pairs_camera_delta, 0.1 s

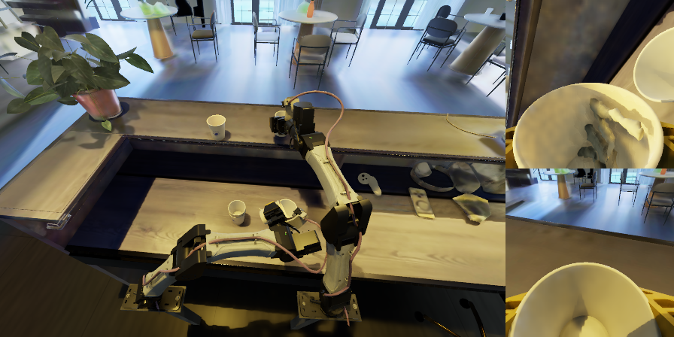R 120 -199 816, -24 -51 82, 97 -18 17, 67. L 84 157 759, -11 -54 83, 47 71 53, 67. Camera 857, 1 -66 -75

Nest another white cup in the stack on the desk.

R: position x=+1 y=-6 z=-21 rotation rx=+2.0 ry=-0.4 rz=+0.4 grip=-5 | L: position x=-5 y=+10 z=+8 rotation rx=+0.3 ry=-3.6 rz=+2.7 grip=-4
